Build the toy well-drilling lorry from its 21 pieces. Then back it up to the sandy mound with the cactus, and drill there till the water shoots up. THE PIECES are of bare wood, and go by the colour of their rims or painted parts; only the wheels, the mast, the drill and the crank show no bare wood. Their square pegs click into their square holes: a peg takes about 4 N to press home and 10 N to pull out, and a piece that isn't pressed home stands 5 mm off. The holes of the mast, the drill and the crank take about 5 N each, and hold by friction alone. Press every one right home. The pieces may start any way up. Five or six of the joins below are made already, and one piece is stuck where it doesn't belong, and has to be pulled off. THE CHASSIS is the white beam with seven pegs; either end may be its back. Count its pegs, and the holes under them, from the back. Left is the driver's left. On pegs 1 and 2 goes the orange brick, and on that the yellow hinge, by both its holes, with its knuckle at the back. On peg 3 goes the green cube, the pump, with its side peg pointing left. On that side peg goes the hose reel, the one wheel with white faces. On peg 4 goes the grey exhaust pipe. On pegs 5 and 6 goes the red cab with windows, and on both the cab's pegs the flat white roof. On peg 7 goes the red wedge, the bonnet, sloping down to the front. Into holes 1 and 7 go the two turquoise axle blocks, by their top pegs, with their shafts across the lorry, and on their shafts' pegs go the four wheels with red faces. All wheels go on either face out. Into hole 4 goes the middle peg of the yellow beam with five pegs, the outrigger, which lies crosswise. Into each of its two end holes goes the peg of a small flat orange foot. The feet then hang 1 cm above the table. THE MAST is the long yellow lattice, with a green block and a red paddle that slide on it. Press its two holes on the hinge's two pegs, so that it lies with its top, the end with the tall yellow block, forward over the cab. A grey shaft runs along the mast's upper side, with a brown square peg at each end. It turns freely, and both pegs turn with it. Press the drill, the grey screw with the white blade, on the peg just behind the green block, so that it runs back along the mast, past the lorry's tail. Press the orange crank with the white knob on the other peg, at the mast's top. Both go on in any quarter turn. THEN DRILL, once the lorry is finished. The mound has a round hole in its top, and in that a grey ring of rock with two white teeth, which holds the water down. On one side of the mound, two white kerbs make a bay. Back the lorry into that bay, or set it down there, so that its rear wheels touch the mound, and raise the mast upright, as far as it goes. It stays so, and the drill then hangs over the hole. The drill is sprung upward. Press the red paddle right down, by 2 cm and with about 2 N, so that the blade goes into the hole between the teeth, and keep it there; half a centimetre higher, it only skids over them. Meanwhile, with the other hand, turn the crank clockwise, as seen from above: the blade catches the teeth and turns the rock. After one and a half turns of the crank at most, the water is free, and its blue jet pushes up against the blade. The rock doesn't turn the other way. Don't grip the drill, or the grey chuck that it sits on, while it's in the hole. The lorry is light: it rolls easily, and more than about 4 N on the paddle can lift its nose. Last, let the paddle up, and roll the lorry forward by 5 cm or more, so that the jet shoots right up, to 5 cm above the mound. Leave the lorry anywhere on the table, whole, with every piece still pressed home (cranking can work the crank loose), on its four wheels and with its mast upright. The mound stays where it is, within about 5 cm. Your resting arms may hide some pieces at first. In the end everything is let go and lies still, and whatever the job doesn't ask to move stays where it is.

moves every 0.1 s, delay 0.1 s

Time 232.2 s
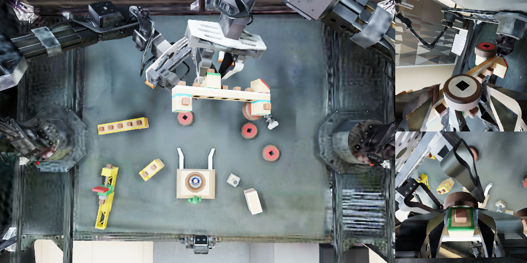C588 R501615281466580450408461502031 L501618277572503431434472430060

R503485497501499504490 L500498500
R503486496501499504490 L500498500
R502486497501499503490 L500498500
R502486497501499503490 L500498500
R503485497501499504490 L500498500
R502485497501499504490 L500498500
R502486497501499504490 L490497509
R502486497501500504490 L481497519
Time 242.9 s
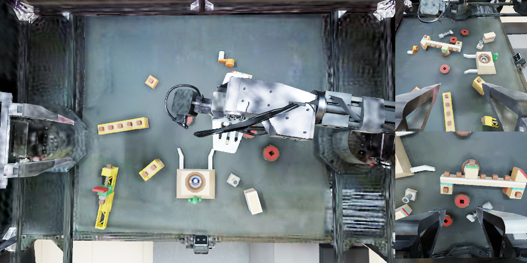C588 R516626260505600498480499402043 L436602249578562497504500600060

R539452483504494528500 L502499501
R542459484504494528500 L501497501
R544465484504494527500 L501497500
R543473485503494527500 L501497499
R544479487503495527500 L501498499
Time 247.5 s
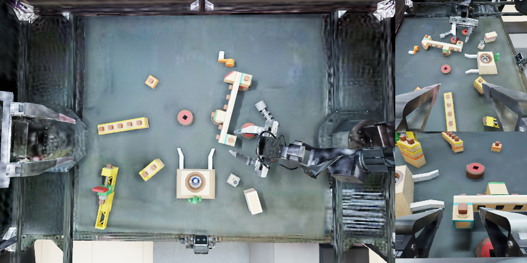C588 R521661248416549522474500403051 L436601250578562497504499600060

R499502502
R499501502
R499502502
R499502502
R499501502
R499501502
R499501502
R499501502
R496505503
R494509504
R492512505
R491511506
R490511506500502501500
R490511505
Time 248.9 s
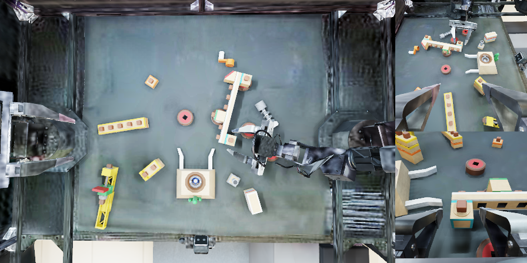C588 R520665249416550523474500404051 L436601250578562497504499600060

R492507503
R495503503
R496500501500501501487
R497499501500501501487
R497500501500501501460
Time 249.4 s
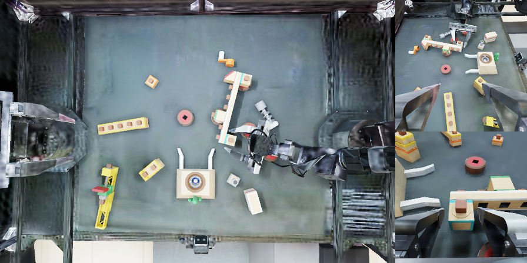C588 R518667250417550523473500404043 L436601250578562497504499600060

R497500501500501501461
R497500501500500501470
R497500501500500501470
R498500501500500500470
R498500501
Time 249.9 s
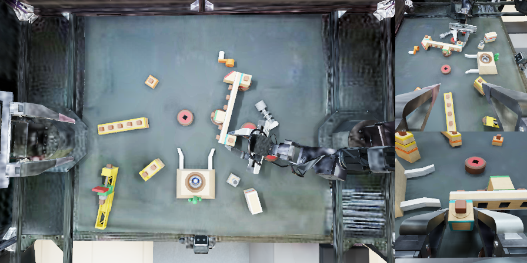C588 R518667250416550523473499404031 L436601250578562497504499600060

R498499501
R498500502
R498500502
R498500501
R498500501
R498500501
R498500502
R498500502
R498500501
hold
R498500501
R498500501
hold
R498500501
hold
R498500501
R498500501
R498499501
hold
hold
hold
hold
R498500501
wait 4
R500492501
R500484499
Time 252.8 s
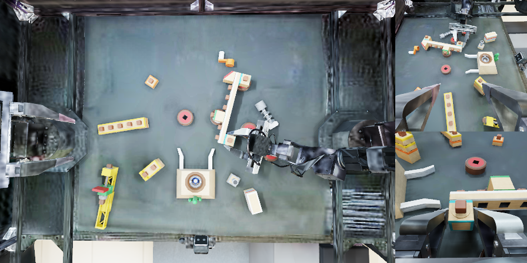C588 R517667250417550523473499404031 L436601250578562497504499600060

R511475505
R520468511
R534474518
R542484521
R538499516
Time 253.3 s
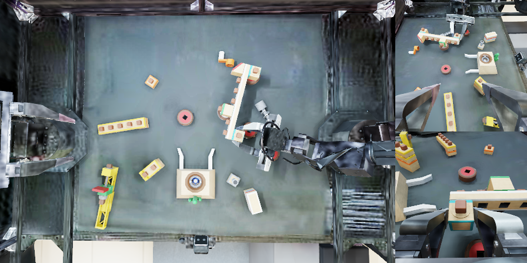C588 R524657254416549523472498404031 L436601250578562497504499600060

R530509510
R518515504
R509515501
R505512500
R505507500
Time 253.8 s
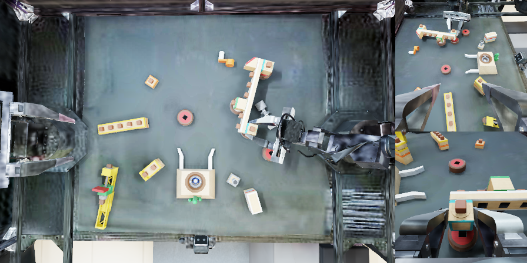C588 R532660258416549524472498404031 L436601250578562497504499600060

R505504499
R505504500
R505505500
R505504500
R505504499
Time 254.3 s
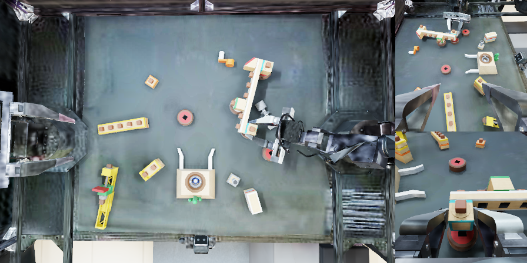C588 R532660258416549523472499404031 L436601250578562497504499600060

R505504500
R504503499
R504503500
R505504500
R505503499
R505504499
R505504499
R505504500
R507506499500499498490
R508508499
R510510499500499497490
R510510500500499496490
R509508500500499497490
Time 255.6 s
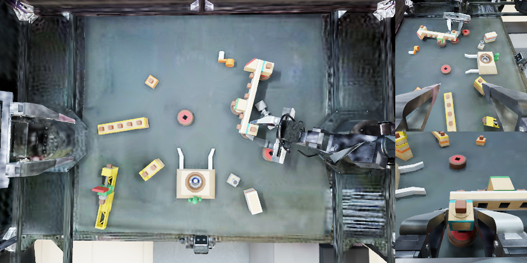C588 R533661257416550523473498404031 L436601250578562497504499600060

R507507500
R504506500
R502505500
R501505500
R500504500
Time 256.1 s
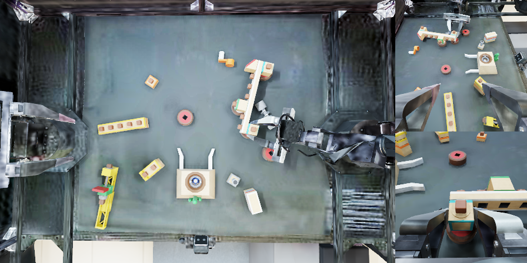C588 R534663257417552522473499404031 L436601250578562497504499600060

hold
hold
hold
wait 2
R499500500500501501490
R500501500
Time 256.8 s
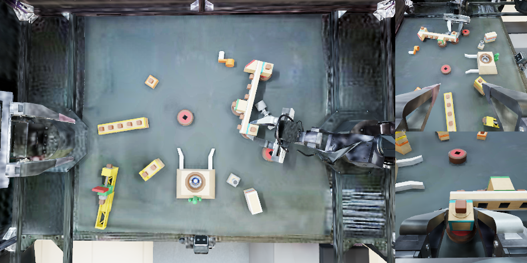C588 R534664258417552522473499404031 L436601250578562497504499600060

R500502500
R500503498
R500504498
R500504498
R502505497
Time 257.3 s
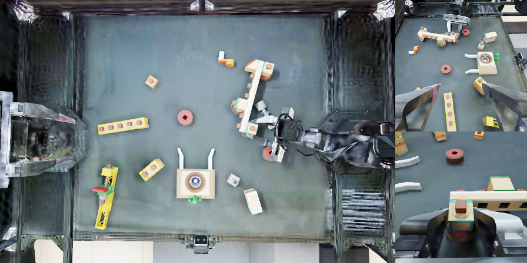C588 R534665258417551524471499404031 L436601250578562497504499600060

R503505497
R504506497499500498490
R506507497499499497490
R506507497499499497490
R506507498500499497490
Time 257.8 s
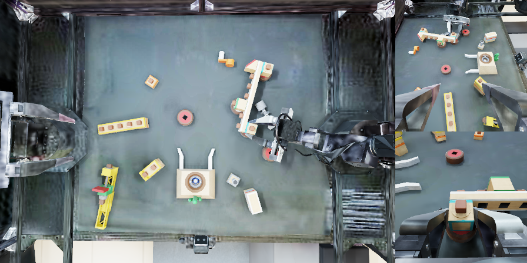C588 R534665258417551524471498404031 L436601250578562497504499600060

R505506498500499497490
R505505497
R506506498
R505505498
R506505498
R505505498
R505506498
R506505497
R505505497
R505505497
R505505498
R505505498
R505505498
R506508498500500497490
R507511499499500496490
R509515499499500495490
R510516500499500495490
R511514501498501494490
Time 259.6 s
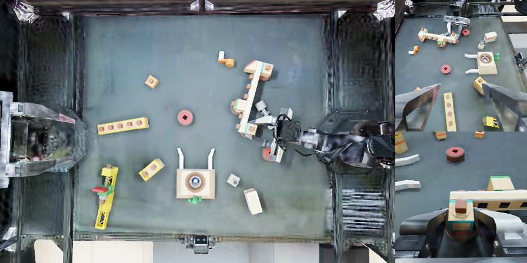C588 R533666258417551524472498404031 L436601250578562497504499600060

R513514502496501492490
R511514503497501495490
R508513502498501498490
R511514499500501495490
R514513497502502490490
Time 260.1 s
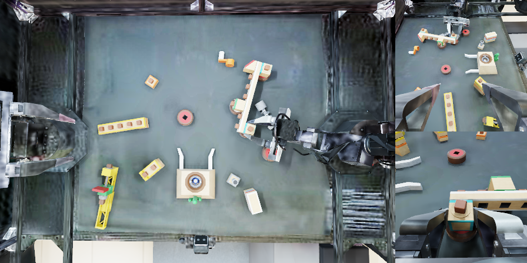C588 R532666258416549522473497404031 L436601250578562497504499600060

R512513497502501493490
R509512498500501497490
R510513499499500496490
R513513500498500494490
R510508500498499495490
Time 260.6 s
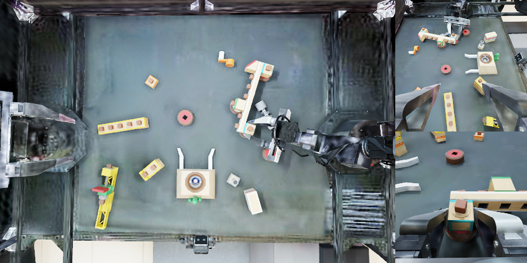C588 R532667258417549525471499404031 L436601250578562497504499600060

R506505499498499496490
R504501499499499498490
R503499499499500499490
R504501499
R504501499
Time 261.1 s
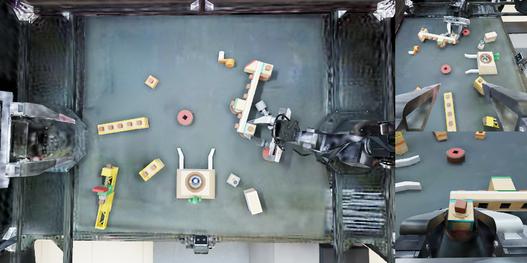C588 R533666258417551523472498404030 L436601250578562497504499600060

R504501500
R504501500
R503501500
R503501499
R503500500
R503501500
R504501500
R504502500
R503501500
R504502500
R503501499
R505505500500500498490
R506509500499500497490
R508513501499501495490
R510515501499501494490
R512516501497501492490
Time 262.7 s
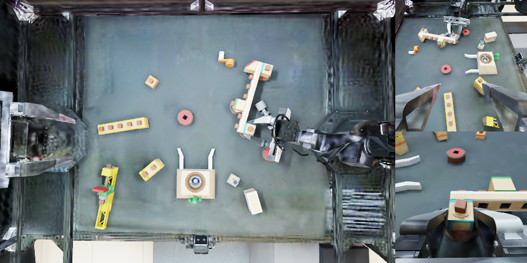C588 R532666258417550523472498404030 L436601250578562497504499600060

R513515503496501491490
R511514503496501495490
R506514503498501500490
R510514499501502495490
R515514496503502489490
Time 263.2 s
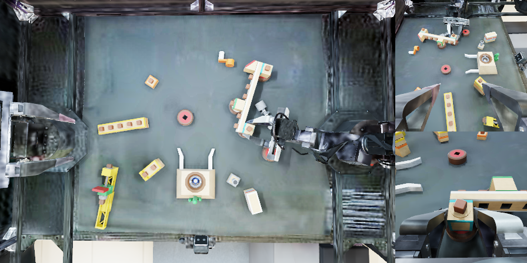C588 R532667258416549522473496404031 L436601250578562497504499600060

R513513496502502492490
R508513498501501498490
R508512499499499497490
R512513501498499494490
R509509500498498494490
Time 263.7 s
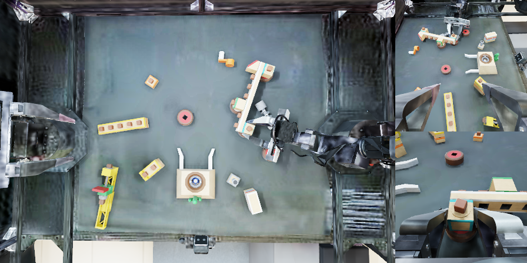C588 R532667258416549525470498405030 L436601250578562497504499600060

R505505499499499496490
R503500499499499498490
R502498499500500500490
R501498499
hold
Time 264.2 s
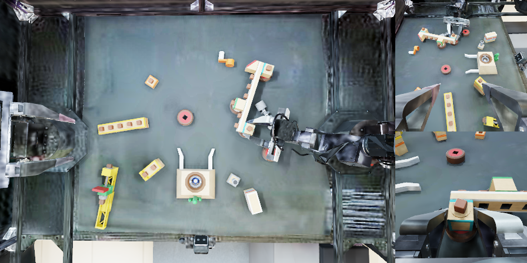C588 R532667258417550524471498404030 L436601250578562497504499600060

R502500498
R502500499
R502501498
R502501499
R502500499
R502500498
R502501498
R502501499
R502501499
R502500498
R502500498
R502500499500499499514
R502501498500499499514
